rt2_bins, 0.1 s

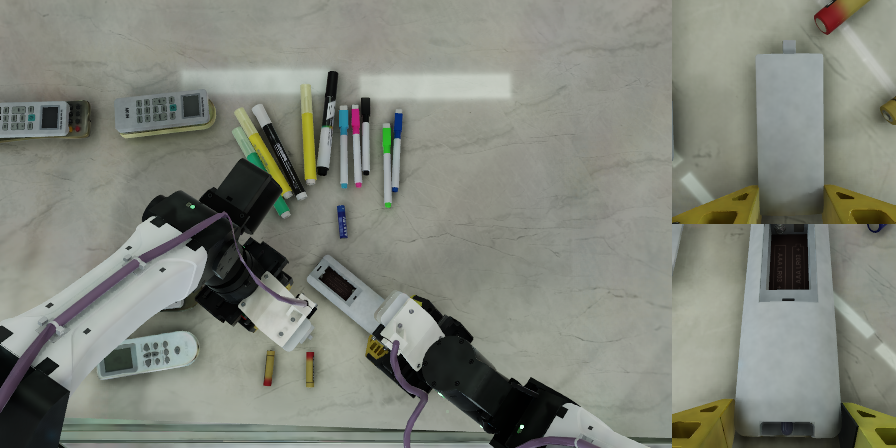R 186 -58 14, 48 57 -67, 77 -64 0, 44. L 214 94 20, -26 -28 -92, -78 62 3, 25. Camera 151 -1 847, 20 1 -98, 0 -100 -1

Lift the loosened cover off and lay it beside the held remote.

0 128 128 128 128 128 128 162 128 128 128 128 128 128 197
